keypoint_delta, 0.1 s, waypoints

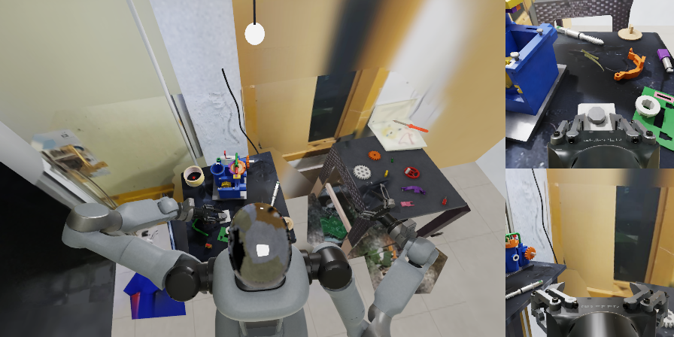R 444 1028 516, -43 24 87, 89 -4 45, 102. L -172 1230 515, 74 65 17, 23 -1 -97, 40. Camera 1247, -2 84 54, 100 2 0

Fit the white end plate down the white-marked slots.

L500501501494499529508499470
